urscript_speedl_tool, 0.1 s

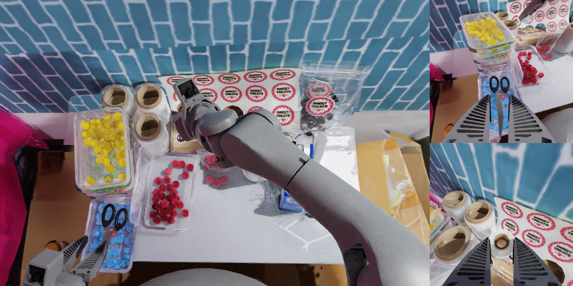R -114 819 408, -32 78 54, 87 0 50, 46. L -312 828 75, 15 77 62, 97 0 -24, 38. Base. Camera 954, -4 93 36, 100 4 0

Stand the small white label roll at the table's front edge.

speedl(in_tool([-0.042, 0.013, -0.130, 0.01, -0.02, -0.04]), a=5) # right
rq_move(168) # right
speedl(in_tool([0.000, 0.000, 0.000, 0.00, 0.00, 0.00]), a=5) # left
rq_move(205) # left
set_base([0.000, 0.000, 0.00])
